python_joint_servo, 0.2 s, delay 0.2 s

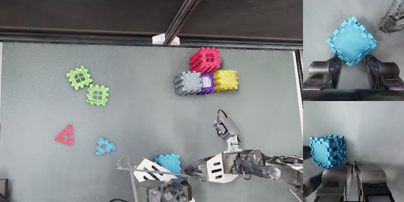R joints -16 14 38 62 9 12, 83 -45 18, 1 56 -83, 5 -82 -56, 0. L joints 7 26 13 7 45 132, 70 35 14, 9 -8 -99, -67 -74 0, 35. Camera 144 192 713, 16 -20 -96, -5 -98 20
right.servo_j([-0.278, 0.247, 0.670, 1.080, 0.155, 0.217])
right.gripper.move(0.000)
left.servo_j([0.117, 0.461, 0.221, 0.121, 0.777, 2.297])
left.gripper.move(0.035)

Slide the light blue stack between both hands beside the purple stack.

right.servo_j([-0.287, 0.289, 0.604, 1.015, 0.170, 0.286])
left.servo_j([0.138, 0.484, 0.182, 0.118, 0.793, 2.320])
left.gripper.move(0.034)
